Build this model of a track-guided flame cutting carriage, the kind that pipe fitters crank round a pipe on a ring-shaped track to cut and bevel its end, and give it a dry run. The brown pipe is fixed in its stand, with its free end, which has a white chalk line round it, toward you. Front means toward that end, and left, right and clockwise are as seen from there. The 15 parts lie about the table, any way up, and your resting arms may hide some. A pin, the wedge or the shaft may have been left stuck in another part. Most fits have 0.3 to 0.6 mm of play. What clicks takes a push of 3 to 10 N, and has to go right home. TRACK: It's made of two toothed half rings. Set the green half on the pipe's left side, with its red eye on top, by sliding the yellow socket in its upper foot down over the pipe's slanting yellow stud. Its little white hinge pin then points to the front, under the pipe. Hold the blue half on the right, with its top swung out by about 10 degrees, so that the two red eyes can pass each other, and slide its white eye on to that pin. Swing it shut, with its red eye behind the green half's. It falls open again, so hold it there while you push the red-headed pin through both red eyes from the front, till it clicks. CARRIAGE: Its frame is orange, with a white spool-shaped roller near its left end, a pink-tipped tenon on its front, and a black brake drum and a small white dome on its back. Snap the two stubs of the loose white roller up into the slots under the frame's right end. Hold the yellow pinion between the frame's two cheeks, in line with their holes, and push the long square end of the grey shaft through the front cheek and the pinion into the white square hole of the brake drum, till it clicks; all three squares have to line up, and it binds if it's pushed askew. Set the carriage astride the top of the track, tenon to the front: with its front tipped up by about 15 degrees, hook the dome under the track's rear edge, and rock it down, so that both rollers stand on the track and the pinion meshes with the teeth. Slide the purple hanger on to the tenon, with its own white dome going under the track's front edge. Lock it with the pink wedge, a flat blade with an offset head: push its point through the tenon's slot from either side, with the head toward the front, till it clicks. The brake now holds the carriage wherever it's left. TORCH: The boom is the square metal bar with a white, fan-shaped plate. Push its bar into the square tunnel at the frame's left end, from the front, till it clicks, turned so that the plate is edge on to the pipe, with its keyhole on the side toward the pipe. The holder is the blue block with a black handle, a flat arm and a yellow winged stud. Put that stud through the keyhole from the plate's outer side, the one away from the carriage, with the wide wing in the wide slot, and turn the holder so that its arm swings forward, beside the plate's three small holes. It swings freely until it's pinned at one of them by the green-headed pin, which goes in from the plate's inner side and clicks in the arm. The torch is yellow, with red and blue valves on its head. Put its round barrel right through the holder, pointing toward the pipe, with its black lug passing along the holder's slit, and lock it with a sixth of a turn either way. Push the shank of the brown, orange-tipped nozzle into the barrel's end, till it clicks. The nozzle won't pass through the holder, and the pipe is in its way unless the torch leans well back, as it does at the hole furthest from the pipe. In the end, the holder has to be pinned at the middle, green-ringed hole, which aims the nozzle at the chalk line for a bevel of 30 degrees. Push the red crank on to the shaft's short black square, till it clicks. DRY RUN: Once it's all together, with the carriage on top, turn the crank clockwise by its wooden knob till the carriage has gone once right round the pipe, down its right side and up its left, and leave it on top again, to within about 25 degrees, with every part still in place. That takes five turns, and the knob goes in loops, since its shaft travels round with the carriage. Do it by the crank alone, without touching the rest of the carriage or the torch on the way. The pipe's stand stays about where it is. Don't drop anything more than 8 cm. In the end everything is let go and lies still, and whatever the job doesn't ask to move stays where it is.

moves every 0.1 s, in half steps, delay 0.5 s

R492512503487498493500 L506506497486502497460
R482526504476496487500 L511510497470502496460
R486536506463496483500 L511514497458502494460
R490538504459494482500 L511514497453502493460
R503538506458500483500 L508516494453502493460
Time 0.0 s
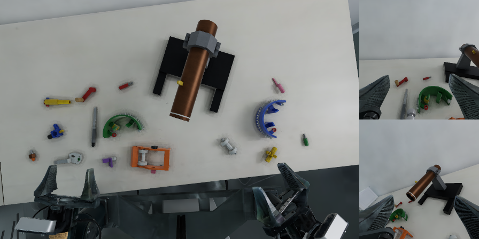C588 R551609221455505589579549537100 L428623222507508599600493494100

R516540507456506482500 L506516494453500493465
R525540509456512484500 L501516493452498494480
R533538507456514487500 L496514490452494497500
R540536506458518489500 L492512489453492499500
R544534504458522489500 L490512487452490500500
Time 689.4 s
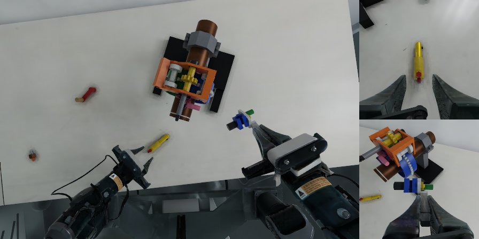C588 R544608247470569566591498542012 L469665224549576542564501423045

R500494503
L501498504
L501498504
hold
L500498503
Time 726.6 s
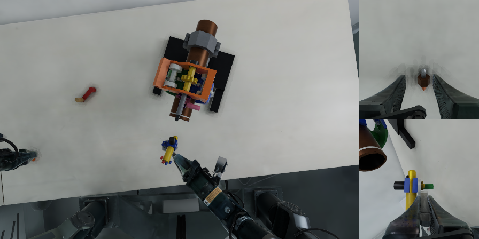C588 R496646224436548560502579439012 L357673220497600502598503522047

L514508497
L514508497
L511506497500498497460
L508502500501498499460
L504500501501498499468
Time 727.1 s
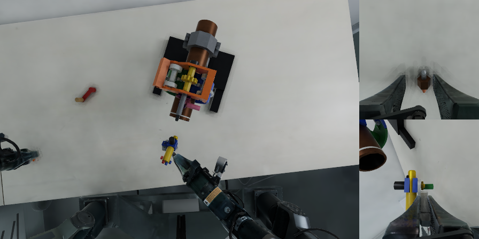C588 R496646224436548560502579439012 L357674220497600502598503522047

L501500501500500500480
L501500501500500500480
L500500500500500500480
hold
hold
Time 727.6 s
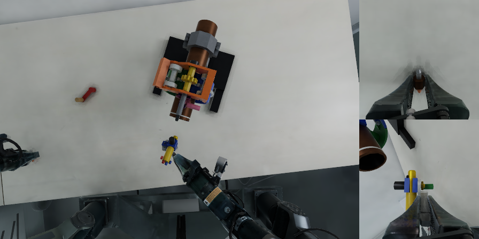C588 R496646224436548560502579439012 L358675220498600502598501522021

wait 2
R499500510513492493490 L500484500
R499500518523484486490 L500468500
R499502527531478480490 L503454500
R500504531535476479490 L503446503
R503506528535476479490 L517444520504510510490
R503508525535474479490 L530446535508520520490
R506512520534474477490 L532456544510528527490
R506514517534472477490 L524468544511532531490
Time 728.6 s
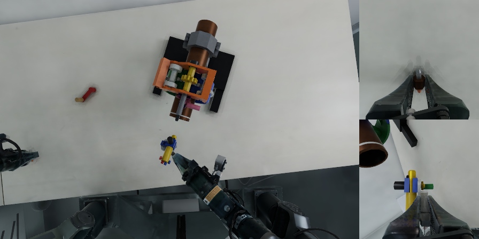C588 R495646225435547559509583444012 L359674220498600502598501522021

R507518513531472477490 L511474545513536533490
R508518511531470477490 L504476547514536534490
R507520507530470479490 L501476549516538533490
R508522503530468479490 L501476552516540533490
R510524499528468480490 L504476555517542531490
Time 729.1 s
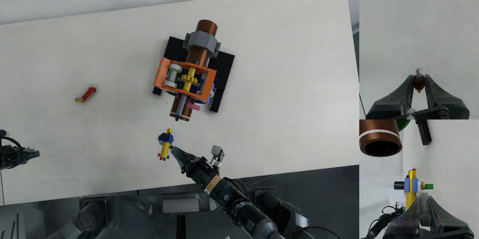C588 R494646230430543557530590468012 L365665225491599507599508511021

R513526496527466482490 L508474557516544530490
R514528492525464483490 L513474558516544530490
R514528486524464484490 L515474561516544530490
R516528482523462486490 L521472561517544528490
R517528477521460487490 L525472562518544527490
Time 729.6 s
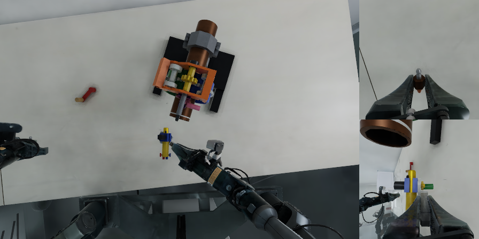C588 R495650233425543550547588495012 L368662235475594521595528488021

R514520480514474492490 L531472562518546524490
R509510486507486496490 L537472562518546524490
R507504493 L542470559518548524490
R507502499 L548472559521544521490
R506502497 L554470557520546520490
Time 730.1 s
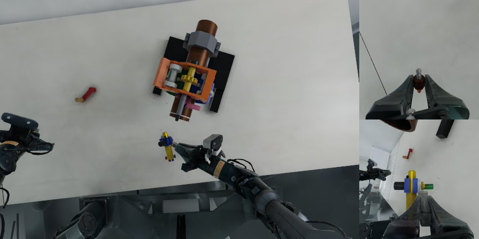C588 R497654232419545539555581520012 L371659245468587537584544467021

R506502497 L558470555520548520490
R504502499 L565472551520548517490
L571474548520548514490
L575474544520546514490
L578476541520546511490
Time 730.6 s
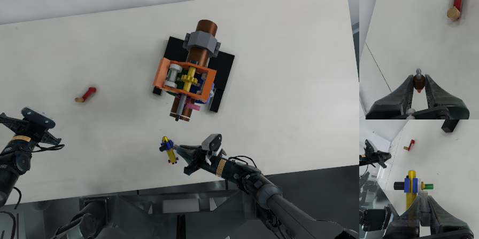C588 R498657230417546531555577532012 L380656258472577558561561449021

L583478535518548513490
L588480531518548513490
L592484524517548511490
L592486521518548510490
L565490514513534507490
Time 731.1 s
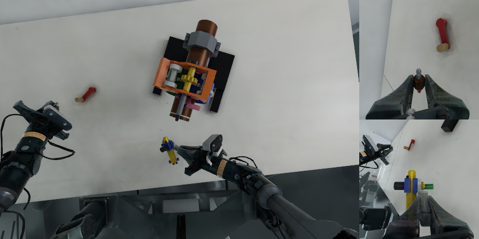C588 R498657229417546531554578532012 L394652268486566573535573441021

L565490509513536507490
L575490507513538507490
L562492506511532506490
L569492501513534504490
L576490497513538504490
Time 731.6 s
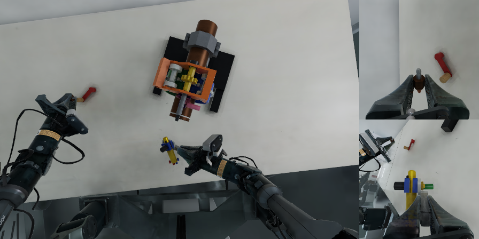C588 R498657229417546531554578532012 L410649273505558581513580442021

L565492497510532504490
L569492493513534504490
L576494489513538504490
L564494490511532503490
L571494486511534503490
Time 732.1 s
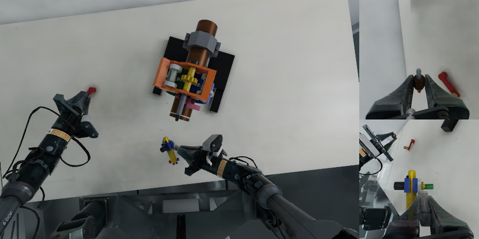C588 R498657229417546531554578532012 L425647275524551582496585448021

L578494482513538501490
L565496483510532501490
L568496477511534503490
L575496473513538501490
L564498476510534501490
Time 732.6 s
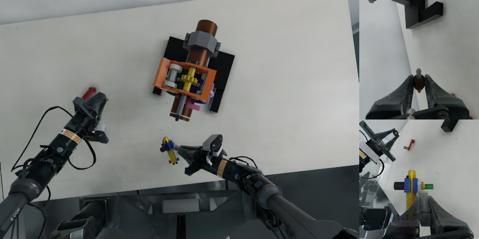C588 R498657229417546531555578532012 L439646273541546579483589457021

L568498472511536500490
L574500466513538501490
L562498472513532501490
L564500468513534501490
L569502462513538501490
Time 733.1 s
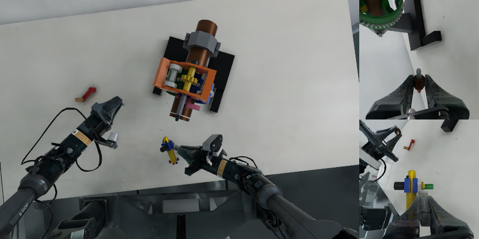C588 R498657229417546531555578532012 L453646270558542570474591468021

L558502468510534501490
L558506468511534503490
L558506470513534504490
L557504475514532503490
L548504477511528503490
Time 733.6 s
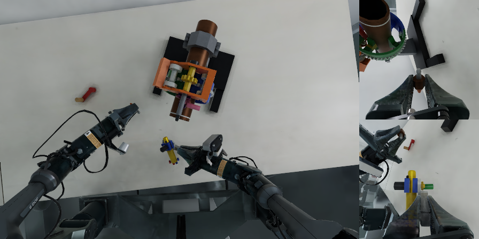C588 R498657229417546531555578532012 L466646264572538558467592481021

L538504482511522503490
L530502484508518503490
L524500490507514501490
L518498490506510500490
L516496490506506500490
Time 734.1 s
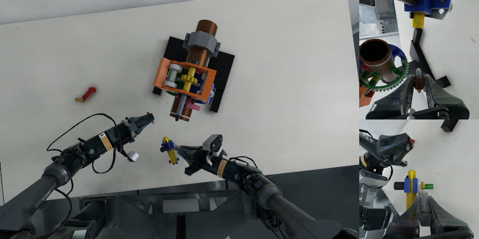C588 R498657229417546531555578532012 L478649256582537543462592493021

L513496487504504499490
L510496487
L509496486
L507494490
L504492496
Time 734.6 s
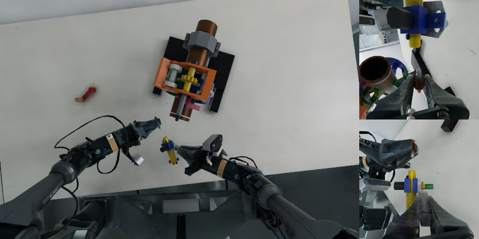C588 R498657229417546531555578532012 L483651253585538537459591500021

L503490500
L501490501
L503490500
L503490500
L501490501
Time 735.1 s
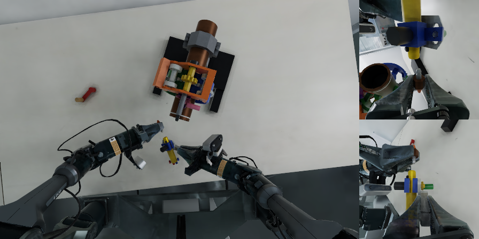C588 R498657229417546531555578532012 L484652250585538536459591500021

L501494501
hold
hold
hold
L501500496
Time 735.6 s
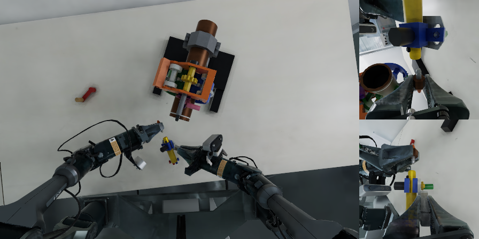C588 R498657229417546531555578532012 L484651250585538536459591501021

L504500493
L506502489500502500490
L506502489
L504502487500504500490
L506502486
L504502490
L501502493
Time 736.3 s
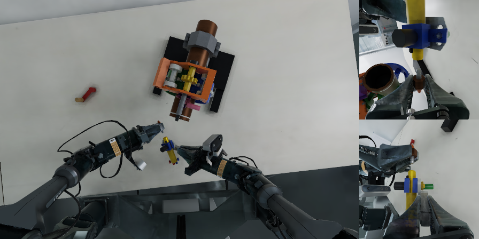C588 R498657229417546531555578532012 L485651249586537536460592502021

hold
hold
hold
L500502497
L501502496
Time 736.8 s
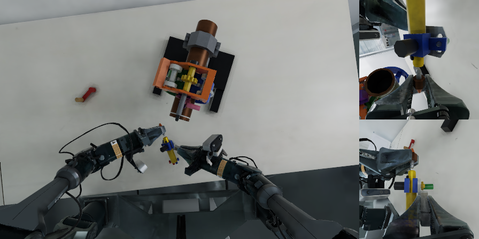C588 R498657229417546531555578532012 L486651247586537534460592502021

L503502494
L503500494
L503500494497500500490
L503502494
L503502492
L503504492
L501502493
L503502494
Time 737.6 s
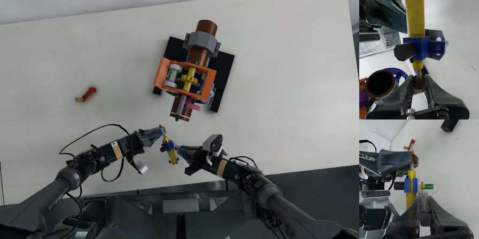C588 R498657229417546531555578532012 L486651246586537534460592502021

L501502496
hold
hold
hold
L503502494500500500507
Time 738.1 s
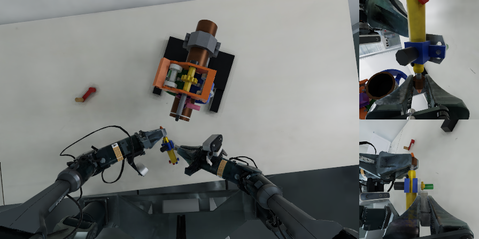C588 R498657229417546531555578532012 L487651245586537534460592502021

L504502490
L504502487
L504502487
L504502487
L507504484
L509504480
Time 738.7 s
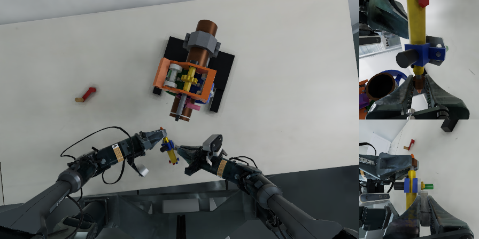C588 R498657229417546531555578532012 L487652244586537534460592501021

L509504477
L510504476
L511504475
L511504475
R499498504 L511504475
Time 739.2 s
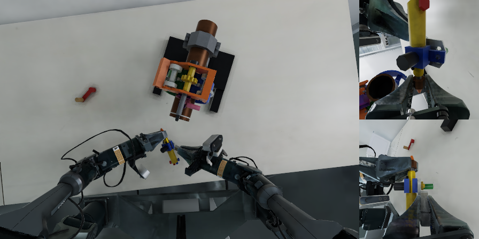C588 R498657229417546531555577532012 L487652243586537536460592501021

R499498504 L510502476497506500500
R499498504 L509502477496508499500
R499498504 L510502479497510494500
R499498504 L510502479499512493500
L510502479501512496500
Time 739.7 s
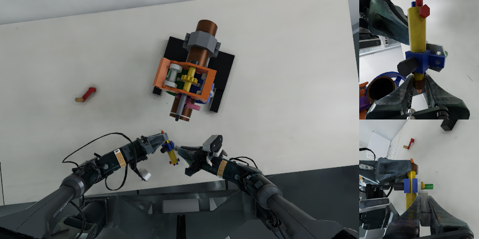C588 R499657229417546531555577532012 L488652241585537537460592501021

L513504479504512499500
L513504479503508503500
L513502479500506506500
L511502480496502507500
L510502479493502507500
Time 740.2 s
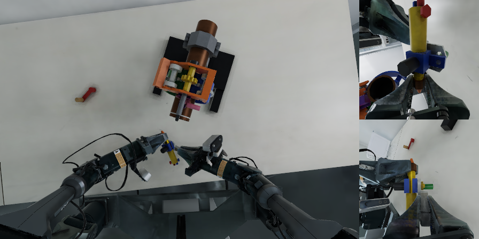C588 R498657229417546531555577532012 L487652241585536538461592501021

L510504476490504504500
L510504476489506500500
L510504476493510496500
L513506476497514494500
L510504482499514496500
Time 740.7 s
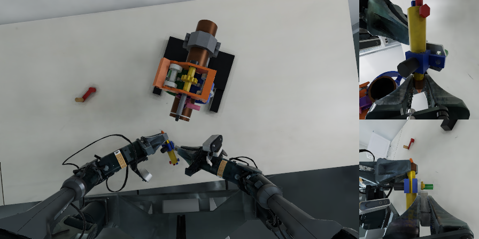C588 R498657229417546531555578532012 L487652241584537540458591502021

L508502489499512496500
L507502493499512499500
L506502497499510499500
L504502501497510500500
L504502504497508500500
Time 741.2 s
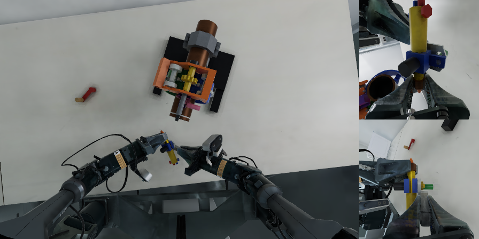C588 R498657229417546531554578532012 L487652241584538540459591499021

R503502497 L503502503497506500500
R503502494 L503504500
R503502494 L503504500
R503502494 L503504500
R503502494 L503504500
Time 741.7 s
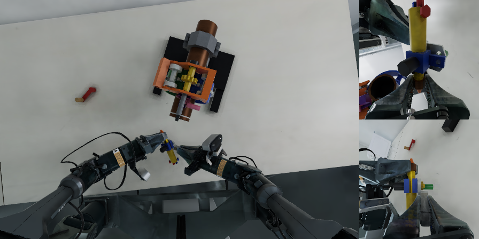C588 R498657230417545531554578532012 L487651242585537537460592502021

R501502496 L503504500
R501502496 L503504500
R503502497
R503502497
hold
hold
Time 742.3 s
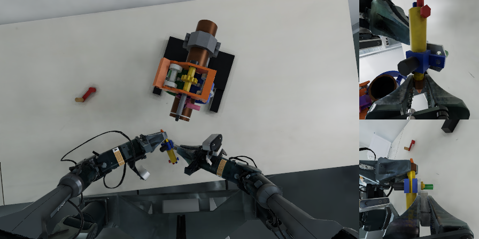C588 R498656230417545531554578532012 L487651242586537536460592502021

hold
L500500500500500500517
L500500500500500500517
L500500500500500500509
R497498497
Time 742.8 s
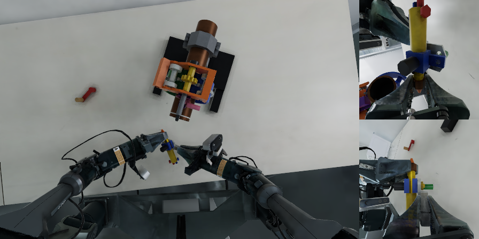C588 R498657230417546531554578531012 L488652242586537534460592502021

R497498497
R497498497
R497498497 L489496497
R497498497 L479492493
L473488490
